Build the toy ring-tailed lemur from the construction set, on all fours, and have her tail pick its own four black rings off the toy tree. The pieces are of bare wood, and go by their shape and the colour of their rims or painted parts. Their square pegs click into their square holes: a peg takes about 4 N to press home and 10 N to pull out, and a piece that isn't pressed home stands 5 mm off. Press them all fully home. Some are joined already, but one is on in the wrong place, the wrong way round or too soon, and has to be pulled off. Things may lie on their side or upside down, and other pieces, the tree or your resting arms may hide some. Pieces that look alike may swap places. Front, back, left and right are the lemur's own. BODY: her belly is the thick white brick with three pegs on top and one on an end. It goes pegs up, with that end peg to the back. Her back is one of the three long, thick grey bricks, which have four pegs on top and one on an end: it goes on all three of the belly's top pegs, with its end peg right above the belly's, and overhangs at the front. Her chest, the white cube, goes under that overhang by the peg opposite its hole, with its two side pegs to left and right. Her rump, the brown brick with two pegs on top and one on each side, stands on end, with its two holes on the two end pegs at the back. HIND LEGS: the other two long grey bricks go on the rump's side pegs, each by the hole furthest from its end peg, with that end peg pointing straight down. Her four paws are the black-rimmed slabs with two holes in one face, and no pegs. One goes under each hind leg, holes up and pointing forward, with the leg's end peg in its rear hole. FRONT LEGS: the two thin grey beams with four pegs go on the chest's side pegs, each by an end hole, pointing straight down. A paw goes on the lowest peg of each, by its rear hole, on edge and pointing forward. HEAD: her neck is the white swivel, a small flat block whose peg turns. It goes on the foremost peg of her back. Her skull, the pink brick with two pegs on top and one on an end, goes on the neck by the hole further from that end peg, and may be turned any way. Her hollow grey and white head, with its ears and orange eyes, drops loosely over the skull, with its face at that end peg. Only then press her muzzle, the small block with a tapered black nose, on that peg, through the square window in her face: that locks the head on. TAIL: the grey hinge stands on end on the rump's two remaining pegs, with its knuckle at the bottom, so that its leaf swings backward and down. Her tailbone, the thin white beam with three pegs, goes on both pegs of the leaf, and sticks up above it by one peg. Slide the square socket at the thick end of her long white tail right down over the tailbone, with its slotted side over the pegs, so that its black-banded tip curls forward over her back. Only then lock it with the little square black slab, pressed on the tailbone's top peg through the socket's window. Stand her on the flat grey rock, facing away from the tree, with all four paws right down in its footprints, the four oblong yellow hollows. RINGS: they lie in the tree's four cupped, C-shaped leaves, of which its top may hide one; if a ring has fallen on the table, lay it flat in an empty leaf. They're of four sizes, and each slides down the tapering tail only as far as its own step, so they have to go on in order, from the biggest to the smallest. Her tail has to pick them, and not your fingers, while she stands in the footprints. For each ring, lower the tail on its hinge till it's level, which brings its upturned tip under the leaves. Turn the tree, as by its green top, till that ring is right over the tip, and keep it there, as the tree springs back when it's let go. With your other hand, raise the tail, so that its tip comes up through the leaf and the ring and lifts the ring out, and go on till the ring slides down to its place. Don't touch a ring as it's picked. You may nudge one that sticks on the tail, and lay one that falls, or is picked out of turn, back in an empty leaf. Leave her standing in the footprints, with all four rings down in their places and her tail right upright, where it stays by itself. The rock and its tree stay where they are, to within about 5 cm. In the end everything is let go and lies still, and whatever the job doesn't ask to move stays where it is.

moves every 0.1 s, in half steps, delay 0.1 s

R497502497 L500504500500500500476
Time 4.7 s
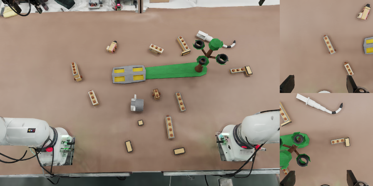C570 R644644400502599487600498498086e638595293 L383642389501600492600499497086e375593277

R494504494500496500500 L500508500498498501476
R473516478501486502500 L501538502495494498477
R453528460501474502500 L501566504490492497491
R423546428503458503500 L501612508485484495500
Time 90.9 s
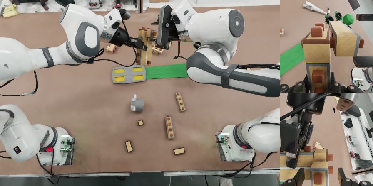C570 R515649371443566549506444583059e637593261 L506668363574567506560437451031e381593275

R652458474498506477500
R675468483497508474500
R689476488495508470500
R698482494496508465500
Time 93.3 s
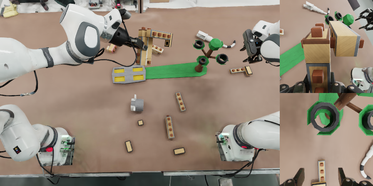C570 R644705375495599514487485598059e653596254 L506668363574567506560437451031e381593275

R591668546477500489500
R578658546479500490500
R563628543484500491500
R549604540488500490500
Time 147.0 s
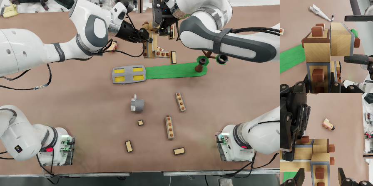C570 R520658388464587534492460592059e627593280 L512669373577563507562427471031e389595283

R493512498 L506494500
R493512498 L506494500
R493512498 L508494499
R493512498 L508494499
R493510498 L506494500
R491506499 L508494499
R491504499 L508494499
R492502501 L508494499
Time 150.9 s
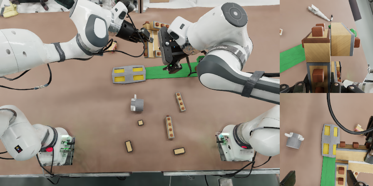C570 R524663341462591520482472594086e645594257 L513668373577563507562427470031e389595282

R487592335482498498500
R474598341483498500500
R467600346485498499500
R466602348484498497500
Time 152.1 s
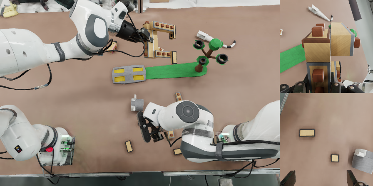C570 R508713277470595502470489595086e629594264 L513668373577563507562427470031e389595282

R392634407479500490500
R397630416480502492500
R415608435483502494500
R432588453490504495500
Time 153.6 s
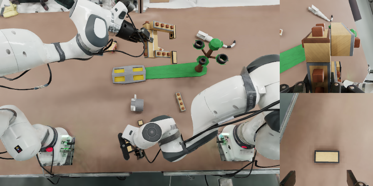C570 R490743258476597491466500594086e592608286 L513668373577563507562427470031e389595282

R474542503500506500500
R475542501
R471554496
R468556495
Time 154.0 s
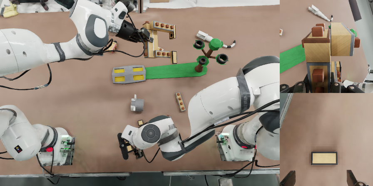C570 R489747258476597493467499595086e590609286 L513668373577563507562427470031e389595282

R466552495498506501500
R471540496
R473532497
R478526497
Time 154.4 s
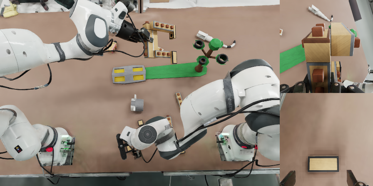C570 R486754258476597492468500595086e584614286 L513668373577563507562427470031e389595282

R478524499
R480522499
R482518498
R482518498
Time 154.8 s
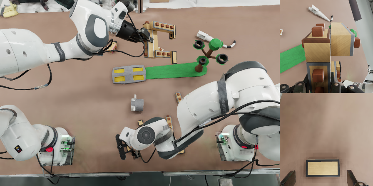C570 R485757258476597492468500595086e582616286 L513668373577563507562427470031e389595282

R482520498
R483518500
R485516499
R485512499
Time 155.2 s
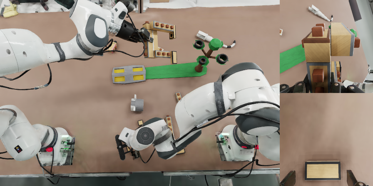C570 R485759257476597492468500595086e580618286 L513668373577563507562427470031e389595282

R487508500
R487506500
R487504500
R487504500
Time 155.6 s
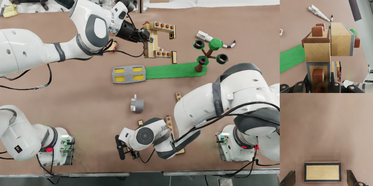C570 R484760257476597492468500595086e579619286 L513668373577563507562427470031e389595282

R487504500
R489504500
R490504502
R490504502
R492504501
R492504501
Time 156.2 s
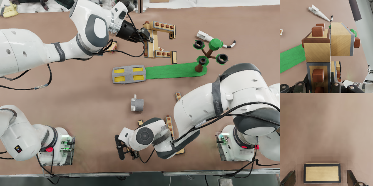C570 R484760257476597492469500595086e579619286 L513668373577563507562427470031e389595282

R494502500
R494502500
R494502500
R494502500
R494502500
R494502500
R496502499
hold
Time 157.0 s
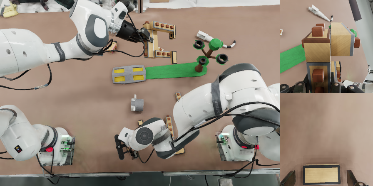C570 R483761257475597492470500595086e579619286 L513668373577563507562427470031e389595282

hold
hold
hold
hold
R501500502500500500460
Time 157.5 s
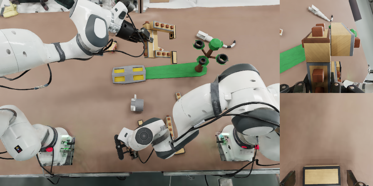C570 R483761257475597492470500595086e579620286 L513668373577563507562427470031e389595282

R501500502500500500460
R500500500500500500460
R500500500500500500460
R500500500500500500460
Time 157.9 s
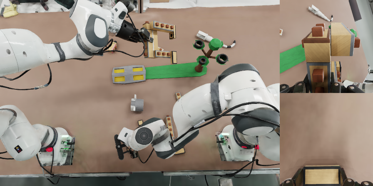C570 R483761257475597492470500595063e579620286 L513668373577563507562427470031e389595282

R500500500500500500460
R500498500500500500460
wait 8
R502496499 L497500499
R502494499 L493502498
R502478499 L468504495500496506490
R502460499 L443506491502492510490
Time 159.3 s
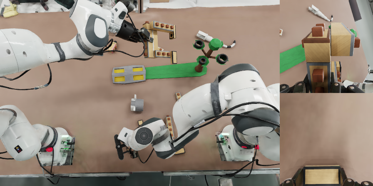C570 R483761257475597492470500595063e579619286 L513668373577563507562428470031e389595282

R508434505501496497490 L400510481501486519490
R519414517503494497490 L360512466500482523490
R549410546506482494490 L325510453499478526490
R577414572509468490490 L305508445500476528490
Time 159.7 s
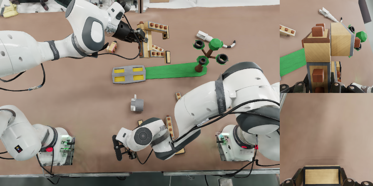C570 R481754257474596492468500595063e582617287 L504671375570570513570434474031e385594279

R618436602514452486490 L302510440500476528490
R647454623515442484490 L307514436500478528490
R665466636515434484490 L334516437499482526490
R672472638513430483490 L359516445497484522490
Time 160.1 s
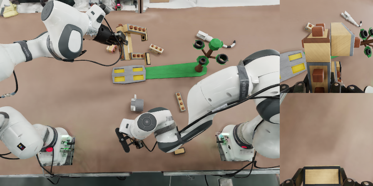C570 R491745271480598492447496585063e593609293 L479671371559578521581444483031e372593266

R673474637511428483490 L401514455497488516490
R669474630509428484490 L432512465498492511490
R631480591507448489490 L456512473499496509490
R624482584505450492490 L468512477500496506490
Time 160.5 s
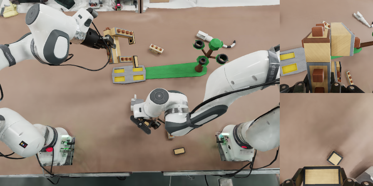C570 R511741292489599489421498561063e608602295 L467672367553582523585448488031e367594256

R596488554505462492490 L472510481500498506490
R608486569504454492490 L472508482500498506490
R588488555504464492490 L473506484500498506490
R605486577502456493490 L473504484500498506490
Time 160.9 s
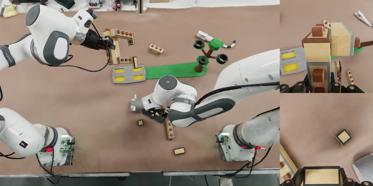C570 R522740302493599487410499543063e615598291 L467673367553582523585449488031e367594256

R588488561502466493490 L473504484500498506490
R608486580500454494490 L473504484500496506490
R624482595496444495490 L473504484500496506490
R644480614492434496490 L473504484
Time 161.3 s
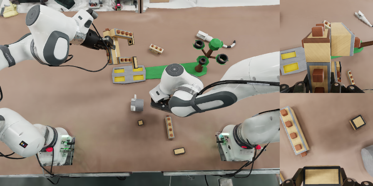C570 R533738313497599484403501523063e618596287 L467673367552582523585449488031e367594256

R643486618489436500490 L473504484
R633494607486440503490 L473504484
R597520573487454505490 L475502484
R568540546488464502490 L482500485
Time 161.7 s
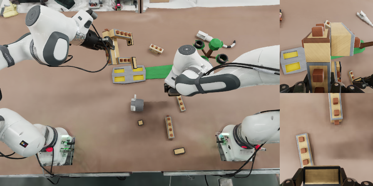C570 R553737333503598480400501493063e621595286 L465673366551583524586451489031e367594255

R537554514492476501490 L490500489
R513564495490484502490 L495500493
R500552489491490505490 L497502497
R498538490493496505490
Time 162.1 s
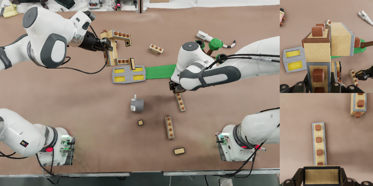C570 R560743337506598479402502481063e622597293 L464673365550583524587451489031e366595252

R500522494
R503510497
R503504497
R503502497
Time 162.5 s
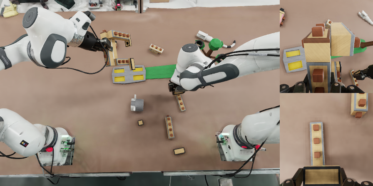C570 R559746337504597477402499481063e623598299 L464673365550583524587451489031e366595252

R503502497
R503502497
R503502497
R503502497
R501508497500496500490
R501514496
R499512496
R496518495500498500490
